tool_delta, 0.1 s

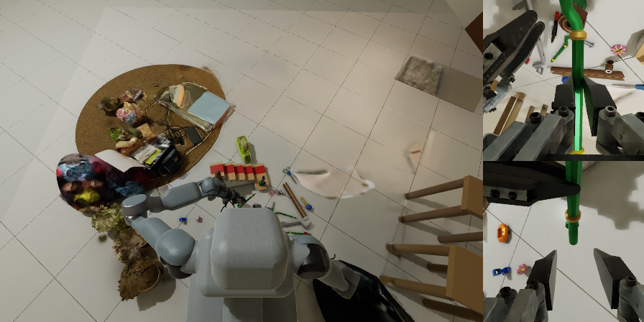R 32 1248 214, -49 75 45, 83 56 -1, 35. L 44 1221 266, 67 74 -10, -16 28 95, 10. Camera 1453, 2 91 41, 100 -2 0

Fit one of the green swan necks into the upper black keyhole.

R500500500500500500499 L500502498500500500490
